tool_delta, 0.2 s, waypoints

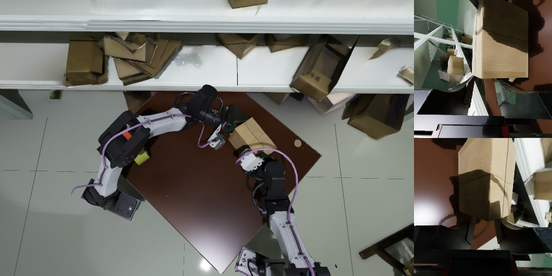R 206 964 208, -9 60 79, 65 -57 51, 47. L 122 946 345, 89 33 -31, -43 85 -32, 51. Camera 1039, 0 96 29, 100 0 0

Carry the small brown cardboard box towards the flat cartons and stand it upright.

R509529524476504482501 L483498506513506521499
